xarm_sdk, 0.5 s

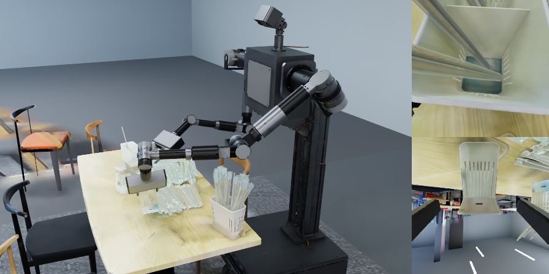R 548 -212 120, 81 30 -50, -35 94 -1, 82. L 648 125 118, -15 -68 -72, -99 10 11, 75. Camera 967 1666 927, -33 -88 -34, -94 35 0
right.set_servo_cartesian([548.2, -212.3, 120.0, -179.2, 59.8, -159.1])
right.set_gripper_position(846)
left.set_servo_cartesian([648.4, 124.9, 117.7, 171.6, -43.4, -90.2])
left.set_gripper_position(772)

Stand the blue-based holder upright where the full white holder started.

right.set_servo_cartesian([548.4, -212.2, 120.3, -179.2, 59.9, -159.0])
right.set_gripper_position(849)
left.set_servo_cartesian([679.0, 184.7, 133.3, 181.3, -42.7, -95.9])
left.set_gripper_position(346)
